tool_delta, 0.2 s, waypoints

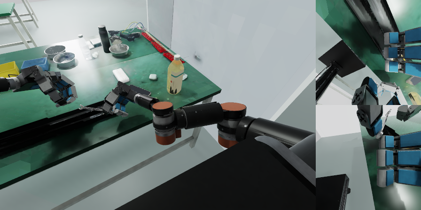R -222 491 413, -54 54 -65, 13 -71 -69, 0, tips -98 -73 130, -83 -86 116, -50 -87 91, -26 -104 88. L -375 440 427, 42 75 -51, -17 62 77, 32, tips -100 66 135, -97 112 133, -69 124 130, -41 137 124. Base. Head -26 47. Camera 616, 0 73 68, 100 0 0

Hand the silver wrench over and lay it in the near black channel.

R472496500505507491500t500500500i500500500m500500500r500500500 L500500500500500500501t500500500i500500500m500500500r500500500 B500500501 E500500
